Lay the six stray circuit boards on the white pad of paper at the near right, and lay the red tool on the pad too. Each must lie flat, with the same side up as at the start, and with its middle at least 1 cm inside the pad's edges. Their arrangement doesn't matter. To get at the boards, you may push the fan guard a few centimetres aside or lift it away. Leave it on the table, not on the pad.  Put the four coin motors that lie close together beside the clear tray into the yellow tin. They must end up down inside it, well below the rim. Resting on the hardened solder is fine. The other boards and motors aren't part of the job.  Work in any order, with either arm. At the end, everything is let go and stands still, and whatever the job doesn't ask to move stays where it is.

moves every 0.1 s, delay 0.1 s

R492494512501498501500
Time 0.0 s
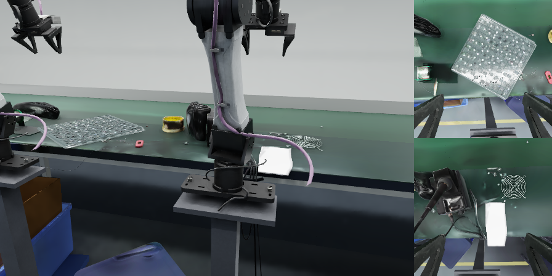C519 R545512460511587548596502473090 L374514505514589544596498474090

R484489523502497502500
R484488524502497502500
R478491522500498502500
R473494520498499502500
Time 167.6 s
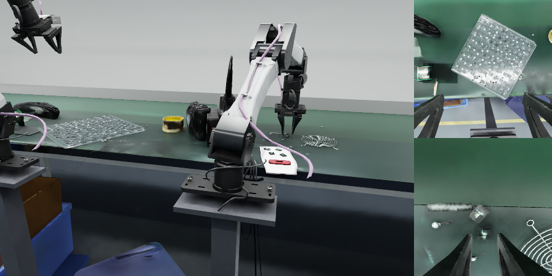C519 R577583505502600506598500479028 L374514505514589544596498474090

R499509497497500501500
R499508497
R499508497
R500500500
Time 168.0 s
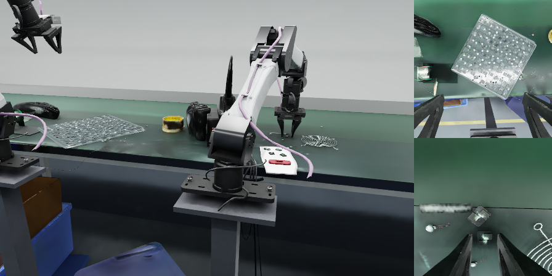C519 R577585504501600504598500479028 L374514505514589544596498474090

hold
R500499499
hold
R500499501500500500495
R500499501500500500495
R500499501500500500490
R500499501500500500490
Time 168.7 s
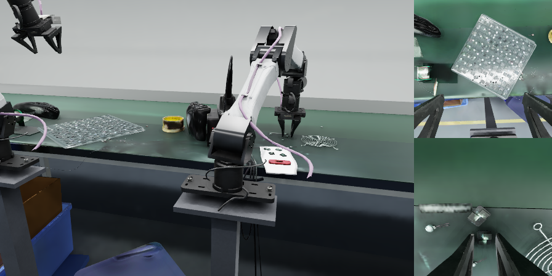C519 R577585504501600504598500479021 L374514505514589544596498474090

R500499501500500500490
R500499501500500500492
R500499501500500500493
R500499500500500500495
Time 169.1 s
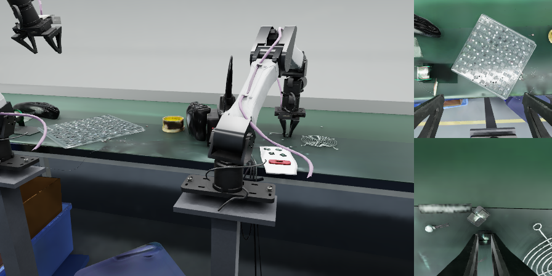C519 R577585504501600504598500479014 L374514505514589544596498474090

R500499500501500500495
R500499500501500500505
hold
hold
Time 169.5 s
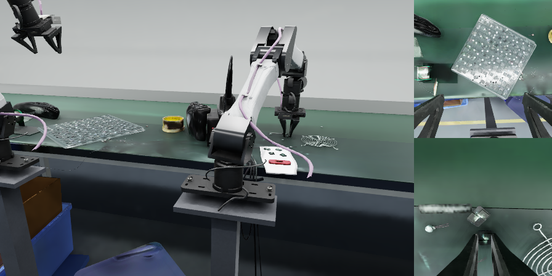C519 R577585504501600504598500479014 L374514505514589544596498474090

hold
R500491501502500499490
R501482503504500498490
R500467501504500498490
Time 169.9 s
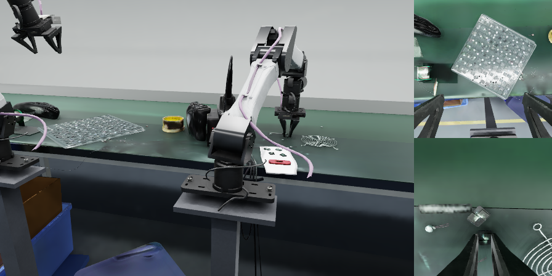C519 R577585504501600504598500479014 L374514505514589544596498474090

R500451499505500497490
R497445486506500497490
R494445475507500496490
R491452465506500497490
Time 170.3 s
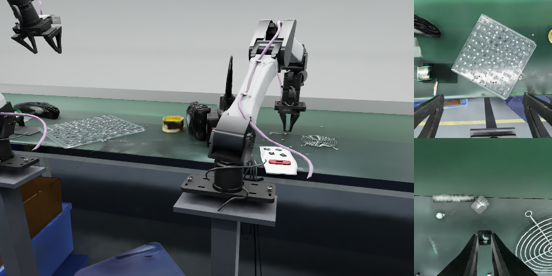C519 R576578501502600506598500479014 L374514505514589544596498474090

R497466477506500497490
R497480479505500497490
R495489475504499497490
R491492465503499498490
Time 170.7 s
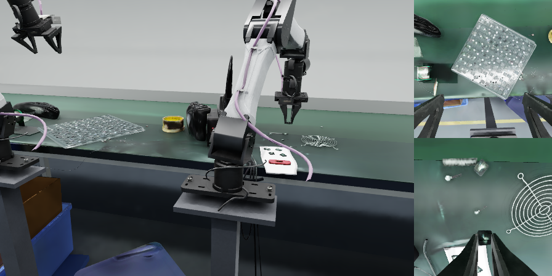C519 R573570491502600508598499478014 L374514505514589544596498474090

R495486474505499497490
R498483478507500496490
R497485476506499496490
R493488467505499497490
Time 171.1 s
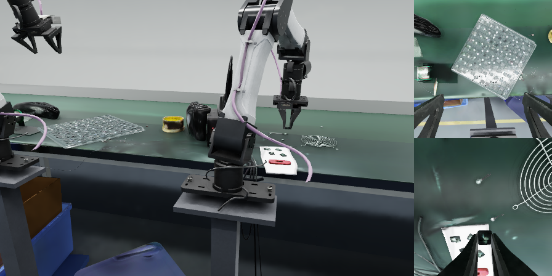C519 R569570477502600508598500478014 L374514505514589544596498474090

R495489474504499497490
R496489475504499497490
R495491474505499497490
R492493465504499497490
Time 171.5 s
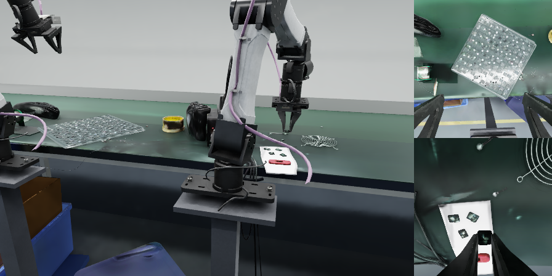C519 R566570467502600508598500478014 L374514505514589544596498474090

R494492472503499497490
R495499476504499497490
R496507478504499497490
R495513474503499498490
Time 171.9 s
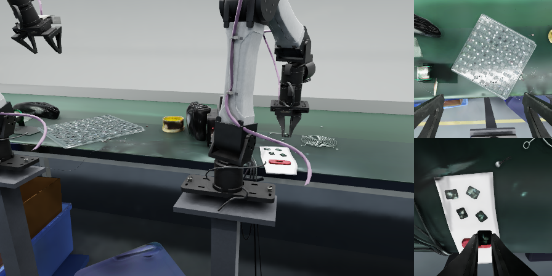C519 R563571456503600509598499478014 L374514505514589544596498474090

R498508483503499497490
R502507496505499496490
R505508503505499496490
R505511504504499497490
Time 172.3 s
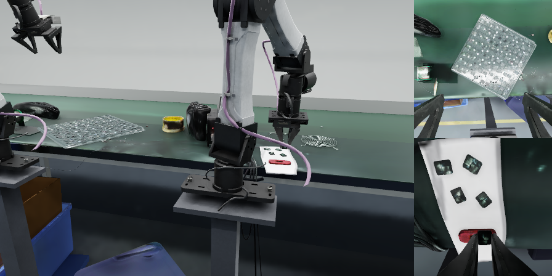C519 R560576449502600508598500478014 L374514505514589544596498474090

R505510504504499497490
R504508504503499498490
R502508502501500499490
R502507502500500501490
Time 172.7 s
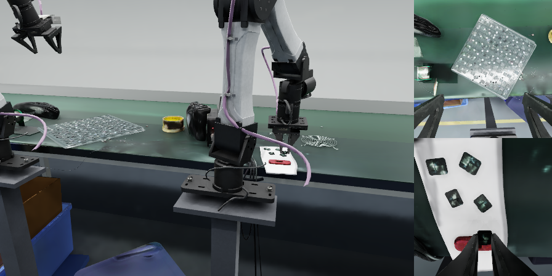C519 R561580449504599510598499479014 L374514505514589544596498474090

R501507501
R499507499499500502490
R499507499498500502490
R499506499
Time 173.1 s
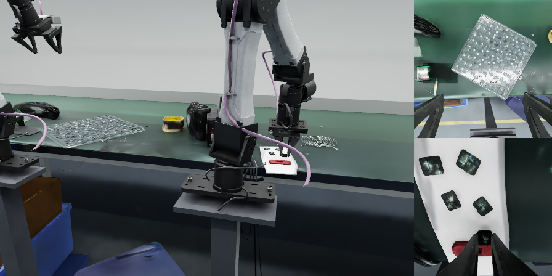C519 R561582449502600509598500479014 L374514505514589544596498474090

R499504499
hold
hold
hold
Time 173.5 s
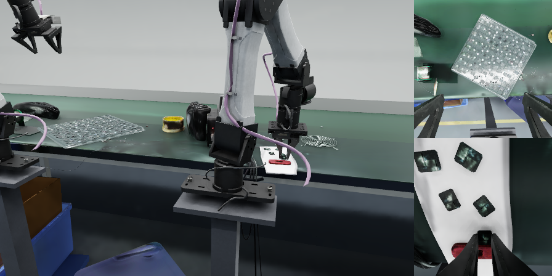C519 R560583448501600508598501479014 L374514505514589544596498474090

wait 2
R501499502
R501499504
R501500503500500500514
R502499503500500500509
R503499503501501499506
R502498503
R502498503
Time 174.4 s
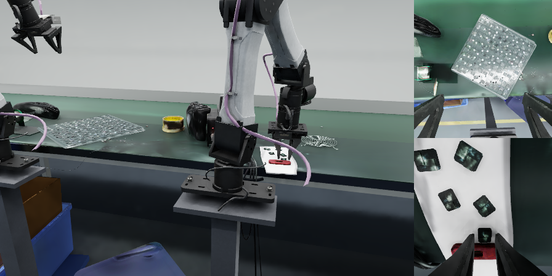C519 R560584448501600508598501479023 L374514505514589544596498474090

R502498502
R502498502
R504490505503500497500
R507481507506500495500
R508467513506504495500
R509454518505508496500
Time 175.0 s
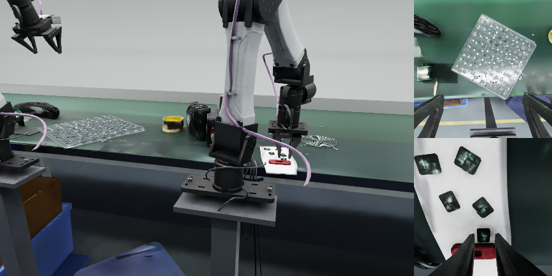C519 R562581450504599511598499478023 L374514505514589544596498474090

R510461528503512498500
R506474533501514500500
R503487534499516502500
R501497523497514503500
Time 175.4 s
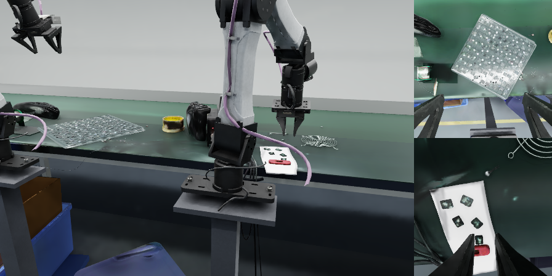C519 R566569460508598517595498469023 L374514505514589544596498474090

R504500525497516502500
R507500529498516501500
R510500538499517500500
R508501530499515499500
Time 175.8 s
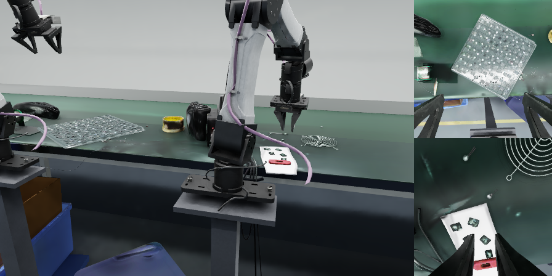C519 R568569473507599515589500455023 L374514505514589544596498474090

R508500530500515499505
R509500531500516499505
R512501539500517499500
R509502531499514499500
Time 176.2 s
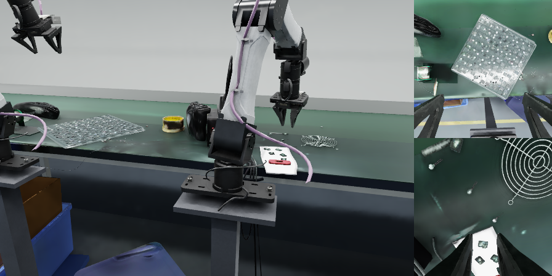C519 R571569483509598516583501445027 L374514505514589544596498474090

R508502530499515500500
R508502530499516500500
R510502537500517499500
R507503529499514499500
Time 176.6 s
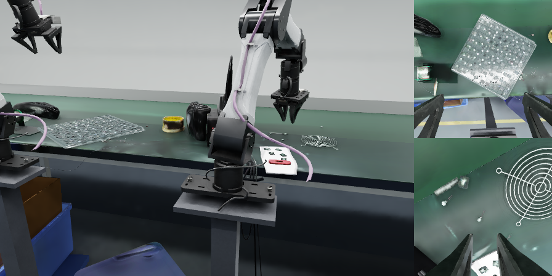C519 R575569497512598518573504432027 L374514505514589544596498474090

R505508526497514500505
R506512523496514501505
R507514524496514500500
R504515518496512500500
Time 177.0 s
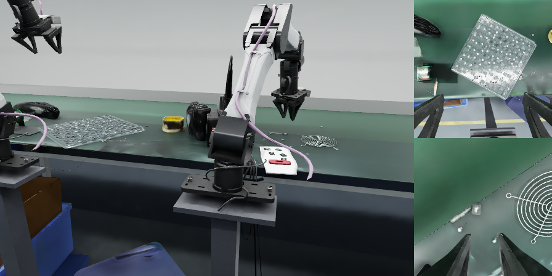C519 R578570508513598518564505424031 L374514505514589544596498474090

R501512510495510500500
R500512504496507500500
R500513500496505499500
R500515498496504499500
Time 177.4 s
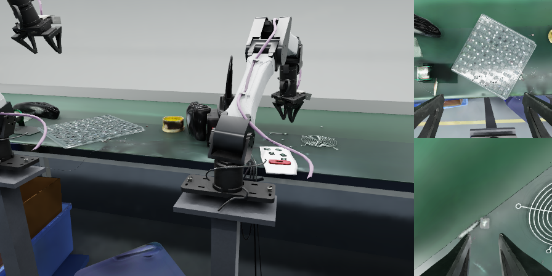C519 R579573512513598516558505419031 L374514505514589544596498474090

R500517499496503499500
R500517500496503499500
R501516501497502498500
R501514503498502498500
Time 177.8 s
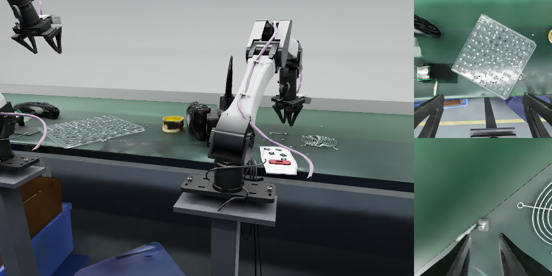C519 R579577511511599513556504417031 L374514505514589544596498474090

R501510504498502497500
R501509503498501497500
R501507503498501497500
R501505502499500497500
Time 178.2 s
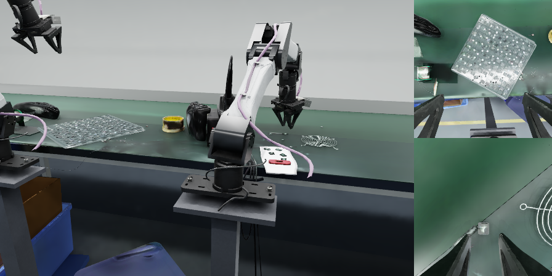C519 R579579511511599512555504417031 L374514505514589544596498474089

R502504502499500497500
R501504502499500497500
R501504501
R500504501
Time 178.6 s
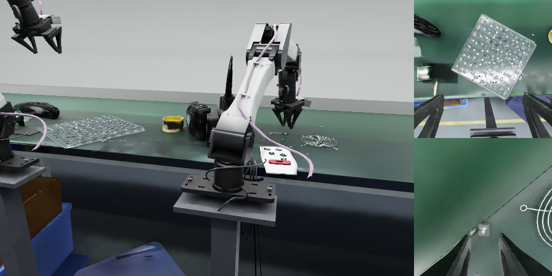C519 R579579512513598512555503417031 L374514505514589544596498474089

R501503500
hold
hold
hold
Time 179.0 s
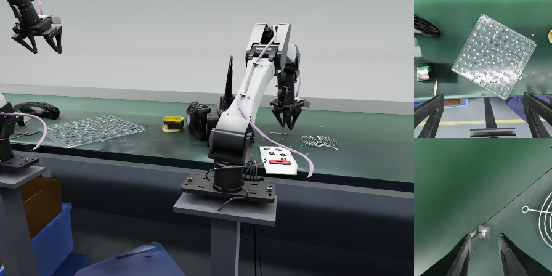C519 R579580512514598511555502417031 L374514505514589544596498474089

hold
R498502500499499501500
R496504500
R496507500
R496508499498499501500
R496508499
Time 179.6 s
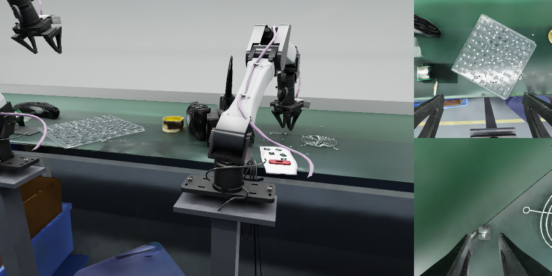C519 R579581512514598511555501417031 L374514505514589544596498474089

R496511498497499502500
R496511497497499502500
R497509498498499502500
R497507498
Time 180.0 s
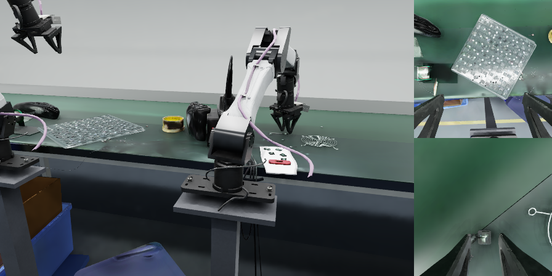C519 R578584512513599509555500417031 L374514505514589544596498474089

R497506498498499501500
R497507497
R496510496497499502500
R496511496497499502500
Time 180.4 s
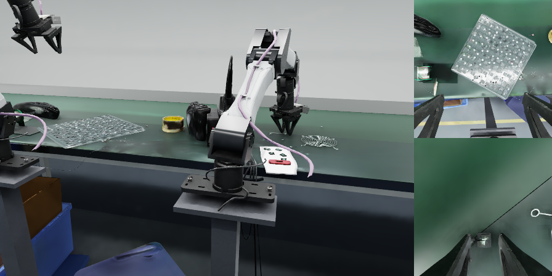C519 R578585512513599508555500417031 L374514505514589544596498474089

R496511496497499502500
R496514495496499502500
R500500500500500500500
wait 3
R500501500500500500495
R500501500500500500495
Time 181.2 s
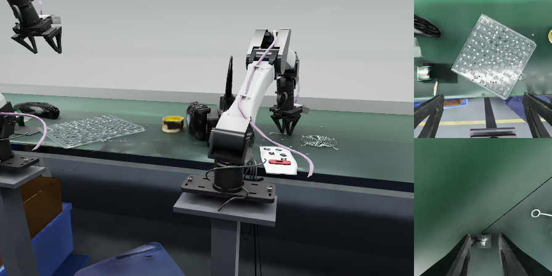C519 R578585512513599508555500417030 L374514505514589544596498474089

R500501499500500500490
R499501499499500500490
R499501498499500500490
R499501498499500501491
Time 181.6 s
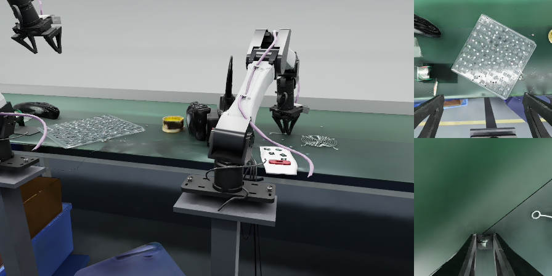C519 R579585512513599509555500417016 L374514505514589544596498474089

R499501498499500501492
R498501498499500501493
R499501498499500501495
R499501499499500501495
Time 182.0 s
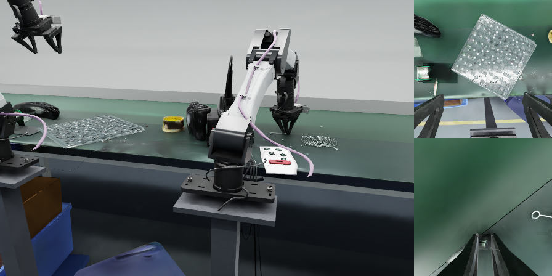C519 R579585512513599509555500417014 L374514505514589544596498474089

R499501499500500500505
hold
hold
R499501498
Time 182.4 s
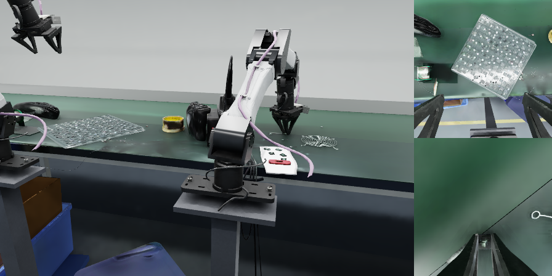C519 R579585512513599509555500417014 L374514505514589544596498474089

R499501498
R499501498
R499501498
R499501498
R500492500501500500490
R500484502503500499490
R500469501504497498490
R500455500504494498490
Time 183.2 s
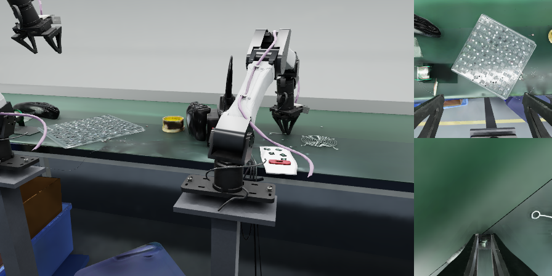C519 R579585512513599509555500417014 L374514505514589544596498474089

R493444484505488497490
R488435470507482496490
R485442462508481496490
R488454469510481496490
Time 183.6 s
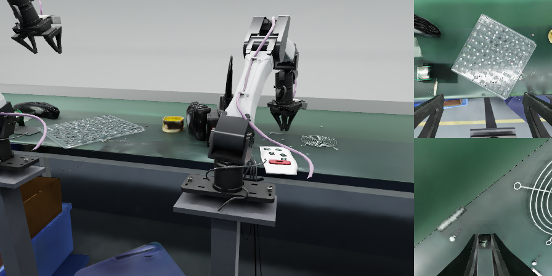C519 R572575500511599506565497424014 L374514505514589544596498474089

R491471475510482496490
R498484487508487497490
R498486485508487497490
R496483484509486497490
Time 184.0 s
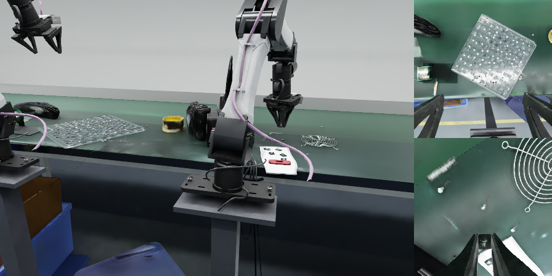C519 R568572490510599509574498433014 L374514505514589544596498474089

R491481473509484497490
R496478485509488497490
R497479487510487496490
R495483484509486497490
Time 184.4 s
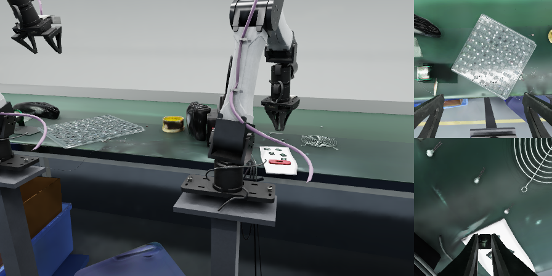C519 R564571480510599511581499442014 L374514505514589544596498474089

R489486471507484498490
R494484482507488497490
R495484484508487497490
R493487482508486497490
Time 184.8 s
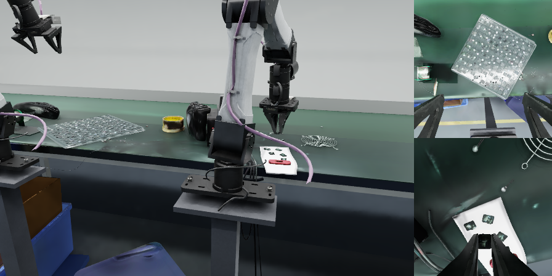C519 R560570470508599513587499451014 L374514505514589544596498474089

R489491470507485498490
R493489481507488497490
R495496486508487497490
R495505489508486497490
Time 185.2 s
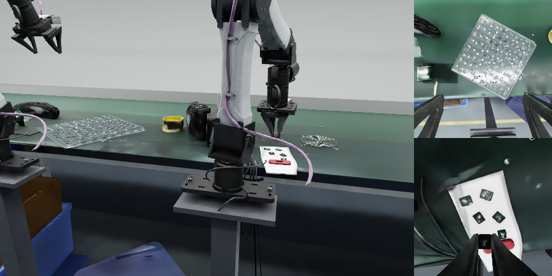C519 R556571460507599514592499460014 L374514505514589544596498474089

R493511484507486498490
R497504493508488497490
R503502505509491496490
R506502512510493496490
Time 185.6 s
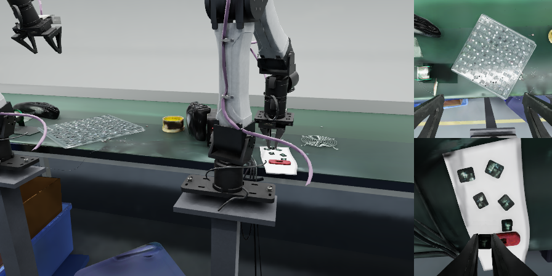C519 R552577452505599514595499470014 L374514505514589544596498474089

R505505511509495497490
R505506510508496498490
R505503510507496498490
R504502509505497499490
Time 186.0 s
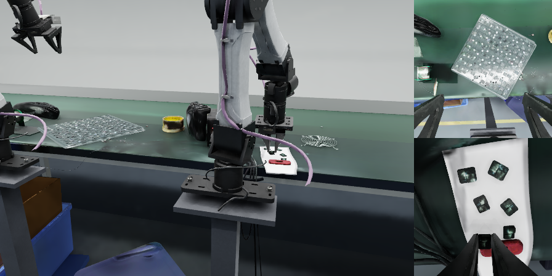C519 R553581452506598517596499473014 L374514505514589544596498474089

R503502508504497500490
R502502506503498501490
R501503505502498501490
R501503504502498502490
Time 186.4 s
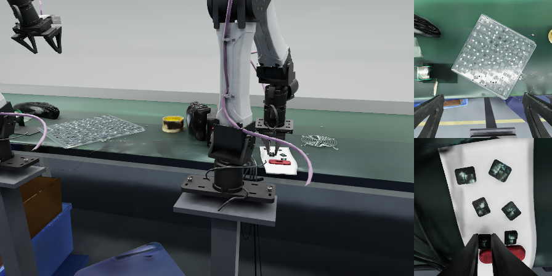C519 R553583452505599516596499474014 L374514505514589544596498474089

R501501504503498501490
R502499505503498501490
R502496506504499500490
R502496507504499500490
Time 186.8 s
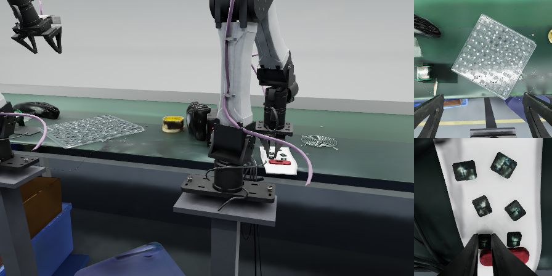C519 R552584452504599514597500474014 L374514505514589544596498474089

R502495507505499500490
R502495507505499500490
R503496506504499500490
R502496505503499499490
R502496504
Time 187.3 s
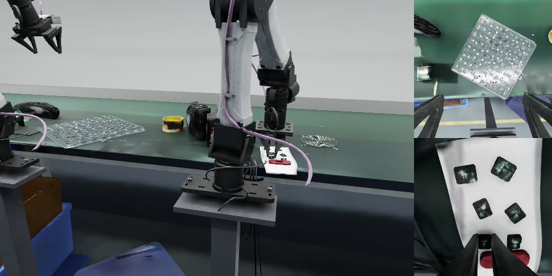C519 R552584453503599516597501474014 L374514505514589544596498474089

R501496503
R501497502
R501497502
hold
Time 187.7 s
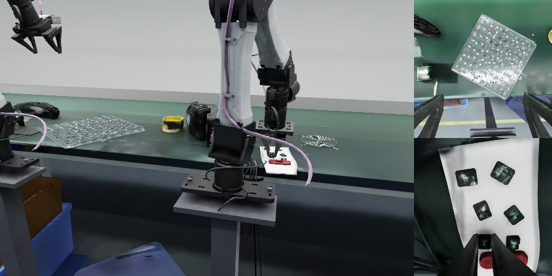C519 R553583453504598517597501475014 L374514505514589544596498474089

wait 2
R501499500500500500514
R501499500500500500509
R500499500500500500507
hold
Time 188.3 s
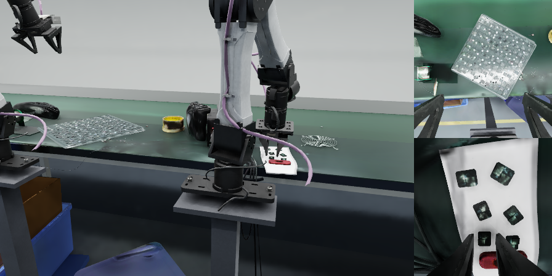C519 R553583453504598518597500475024 L374514505514589544596498474089

hold
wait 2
R502491503503500498500
R505483506506500496500
R505468506502500498500
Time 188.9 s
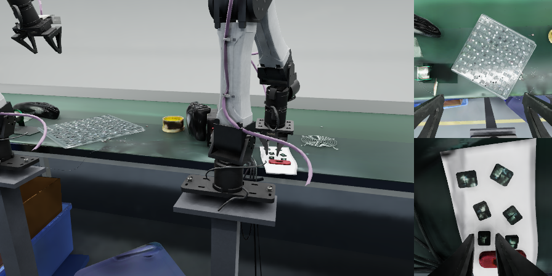C519 R553581454506598520597499475023 L374514505514589544596498474089

R504459503496500501500
R509449498486500505529
R511447489478500508529
R509458481476500509540
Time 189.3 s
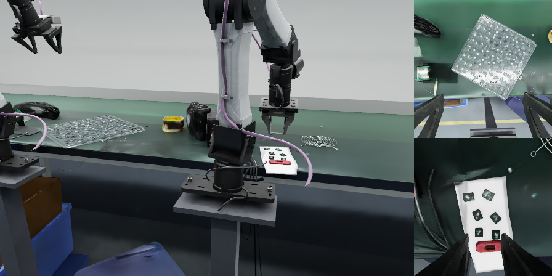C519 R559562460507598520597498475051 L374514505514589544596498474089

R506471473475500509539
R497490470479500509527
R493501474484499507508
R492508480489499505500
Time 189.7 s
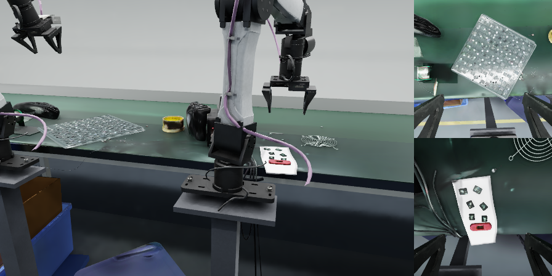C519 R562553458503600508597499475089 L374514505514589544596498474089

R495508486492500503500
R498508490493500502500
R499508492494500502500
R499508493495500501500
